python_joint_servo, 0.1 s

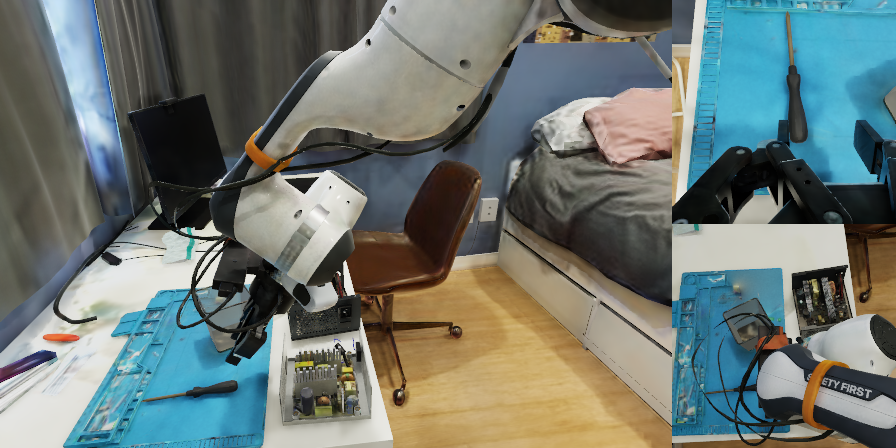R joints 40 29 -3 -116 80 162 73, 536 403 91, 21 53 -82, 94 -34 2, 47. Camera -1 456 535, 83 -38 -40, -43 -90 -2
arm.servo_j([0.698, 0.513, -0.052, -2.031, 1.398, 2.834, 1.274])
arm.gripper.move(0.047)

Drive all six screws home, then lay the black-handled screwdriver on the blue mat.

arm.servo_j([0.699, 0.284, -0.103, -2.211, 1.235, 2.764, 1.408])
arm.gripper.move(0.084)
